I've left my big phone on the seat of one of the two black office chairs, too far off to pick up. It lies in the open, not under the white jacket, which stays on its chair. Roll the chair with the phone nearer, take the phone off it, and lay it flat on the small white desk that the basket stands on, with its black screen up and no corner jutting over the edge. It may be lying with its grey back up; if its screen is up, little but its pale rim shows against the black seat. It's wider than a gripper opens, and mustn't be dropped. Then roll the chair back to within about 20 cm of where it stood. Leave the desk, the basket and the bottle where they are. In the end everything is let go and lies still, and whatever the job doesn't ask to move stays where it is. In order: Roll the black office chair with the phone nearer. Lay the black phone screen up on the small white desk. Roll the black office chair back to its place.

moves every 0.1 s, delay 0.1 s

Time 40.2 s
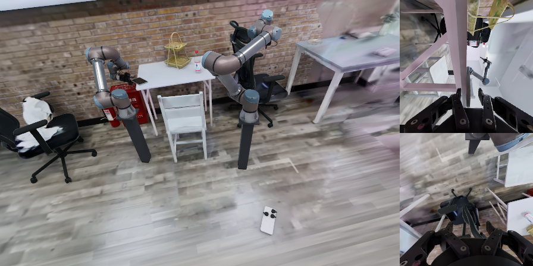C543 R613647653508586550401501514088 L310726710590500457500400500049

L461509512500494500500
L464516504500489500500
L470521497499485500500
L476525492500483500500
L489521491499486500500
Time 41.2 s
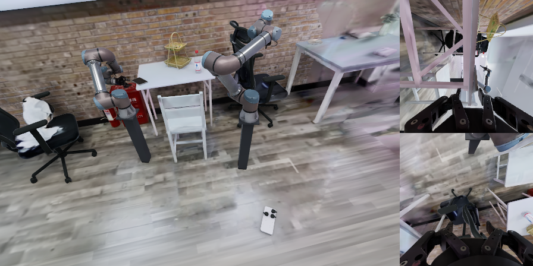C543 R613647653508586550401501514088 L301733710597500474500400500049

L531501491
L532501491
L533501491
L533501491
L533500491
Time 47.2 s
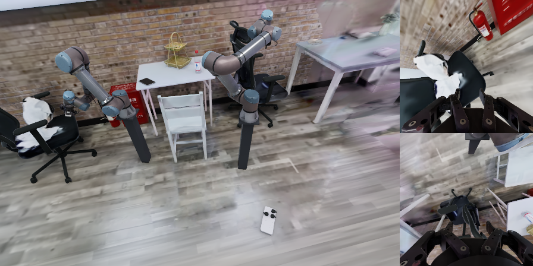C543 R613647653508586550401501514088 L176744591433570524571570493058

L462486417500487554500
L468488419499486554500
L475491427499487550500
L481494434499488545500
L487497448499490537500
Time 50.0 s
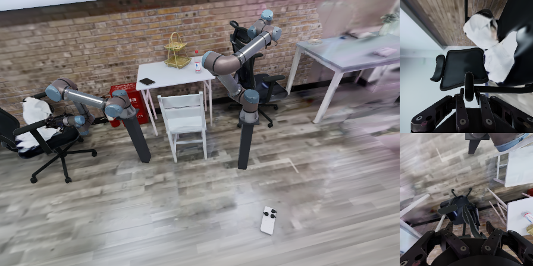C543 R613647653508586550401501514088 L147740561400500492500600500023

L499500502500500500478
L499500502500500500480
L499500501500501500481
L500500501500501500482
L500500501500501500482
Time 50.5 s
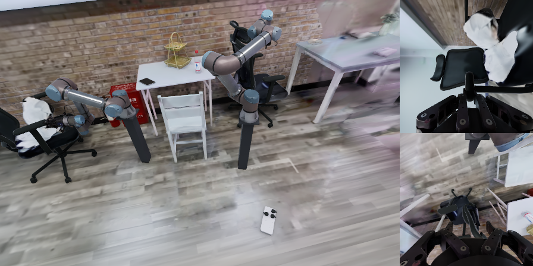C543 R613647653508586550401501514088 L147740561400500491500600500018

L500500501500501500483
hold
hold
hold
hold
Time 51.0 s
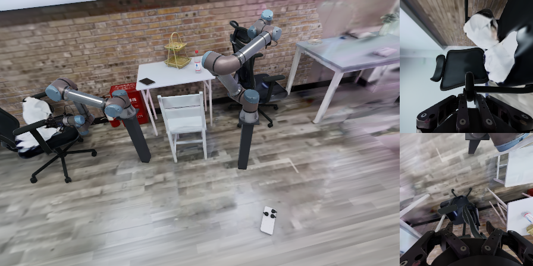C543 R613647653508586550401501514088 L147740561400500492500600500018

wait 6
L498500501
L497500502
L495500504
L493500505
L491500507
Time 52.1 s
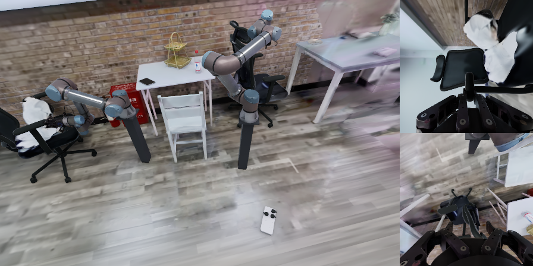C543 R613647653508586550401501514088 L146740562400500492500600500018

L490500508
L488500509500499500490
L488500509
L486500510
L486500511
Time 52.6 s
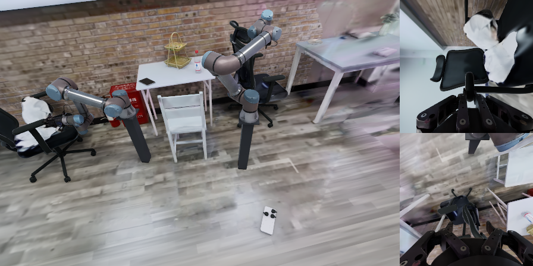C543 R613647653508586550401501514088 L143740564400500492501600500018

L485500511
L484500512500499500490
L483500513
L482500514
L481500515500498500490
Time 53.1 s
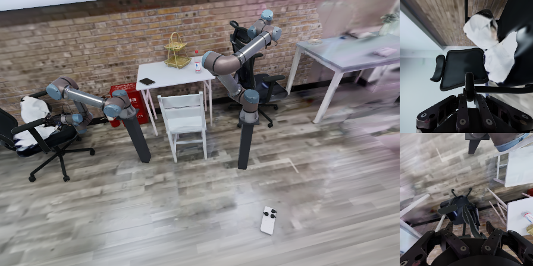C543 R613647653508586550401501514088 L139740567400501491501600500018

L480500516
L478500516
L478500517
L476500518
L476500518
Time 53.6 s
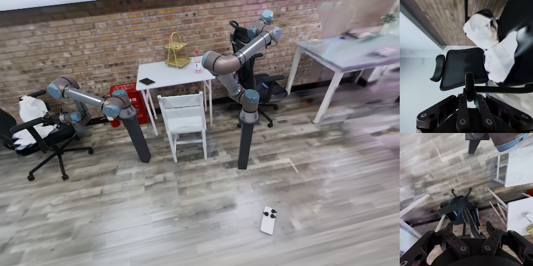C543 R613647653508586550401501514088 L133740571401501490501600500018

L475500519500499501490
L474500520
L473500521
L472500522500498500490
L471500522
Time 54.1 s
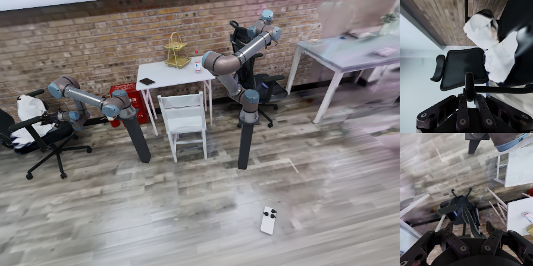C543 R613647653508586550401501514088 L124740577401500489500600500018

L470500523
L470500523
L470500523500498500490
L470500523
L470500523
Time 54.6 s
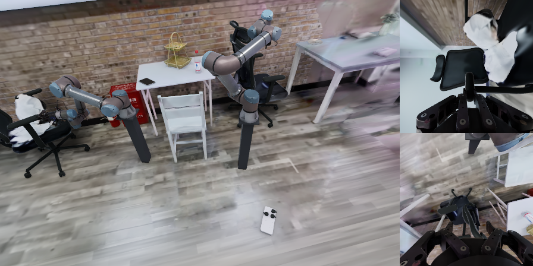C543 R613647653508586550401501514088 L116740584401501488501600500018

L470500523
L469500523500498500490
L469500523
L469500523
L470500523
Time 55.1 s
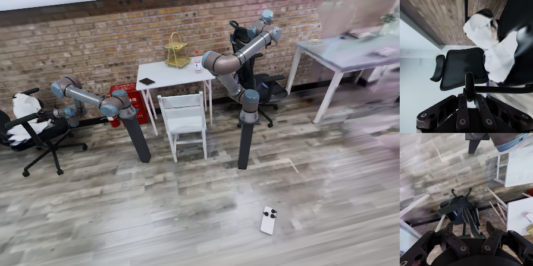C543 R613647653508586550401501514088 L106740591401501486501600500018

L470501523500498500490
L470501524
L470501524
L470501524
L470501523
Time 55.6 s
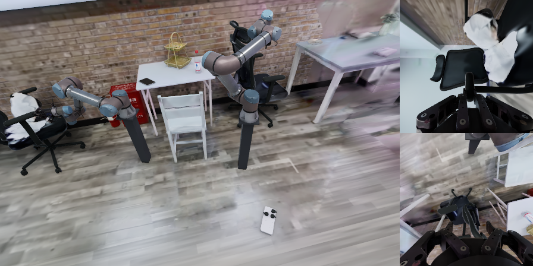C543 R613647653508586550401501514088 L098740597401501485501600500018

L470501523500498500490
L470501523
L471501522
L473501522
L480501516
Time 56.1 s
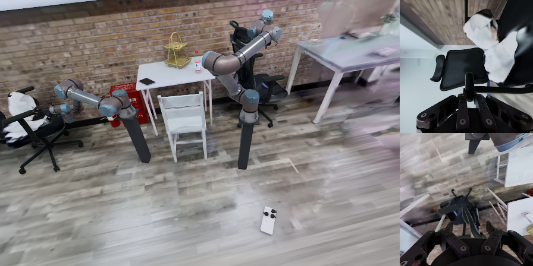C543 R613647653508586550401501514088 L088740604401500483500600500018

L487501511
L493501507
L497501503
L499501502
hold
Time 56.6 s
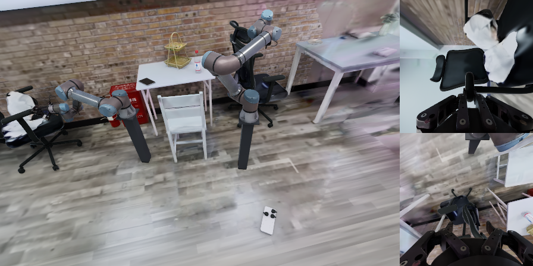C543 R613647653508586550401501514088 L085740606401500483500600500018

hold
hold
L501501500500500500540
L501501500500500500540
L501501500500500500540
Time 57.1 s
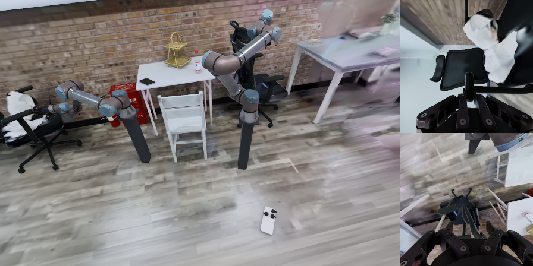C543 R613647653508586550401501514088 L085740607401500483500600500018

L501501499500500500540
L500500499500500500535
L500499498500499500520
L500499498500499500506
hold
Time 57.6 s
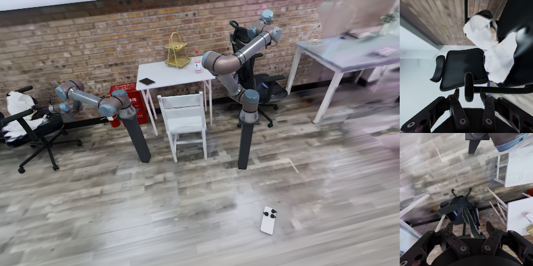C543 R613647653508586550401501514088 L085740607401500483500600500060

hold
hold
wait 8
L511500503
L522500505
L541501508
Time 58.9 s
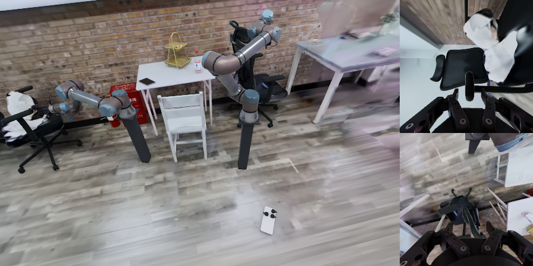C543 R613647653508586550401501514088 L085740607402500482500600500062

L555501509
L557501509
L554501508
L540501506
L526501503
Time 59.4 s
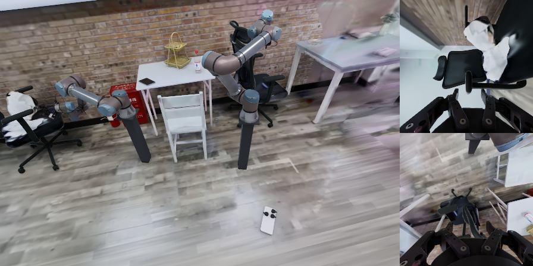C543 R613647653508586550401501514088 L099740609402500482500600500062

L515501501
L507501500
L504501500
L502501500
hold
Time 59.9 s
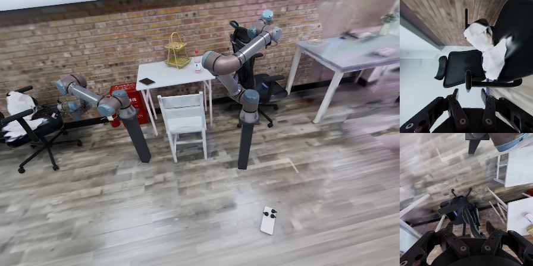C543 R613647653508586550401501514088 L104740610402500482500600500062

hold
hold
hold
hold
hold
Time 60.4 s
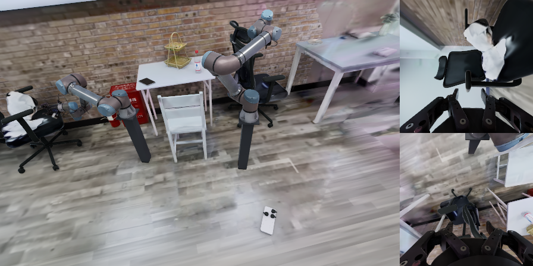C543 R613647653508586550401501514088 L105740610402500482500600500062

hold
hold
hold
hold
hold
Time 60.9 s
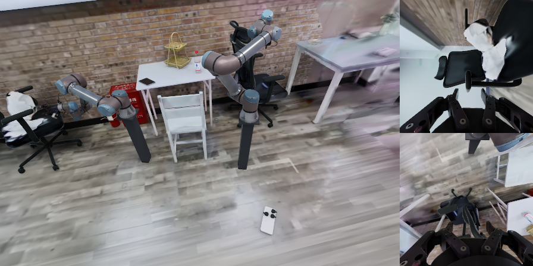C543 R613647653508586550401501514088 L105740610402500482500600500062

hold
hold
hold
hold
hold
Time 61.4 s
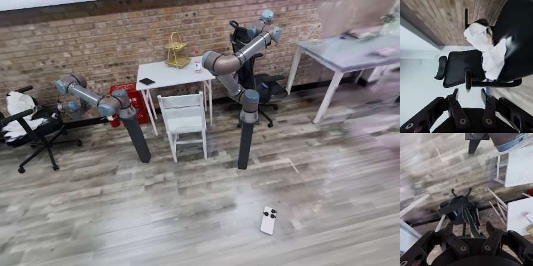C543 R613647653508586550401501514088 L105740610402500482500600500062

done
